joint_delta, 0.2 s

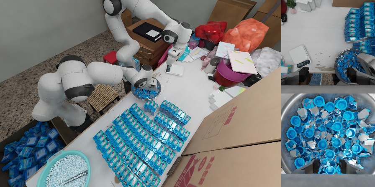R joints 35 37 31 -106 -26 136 2, 282 244 130, 0 0 -100, 84 55 0, 42. L joints 8 -27 15 -146 7 119 62, 360 491 341, -1 -2 -100, 2 -100 2, 78. Camera 623 -193 957, -36 39 -85, 74 68 0

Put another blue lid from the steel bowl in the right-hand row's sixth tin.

R510514495513494500506499
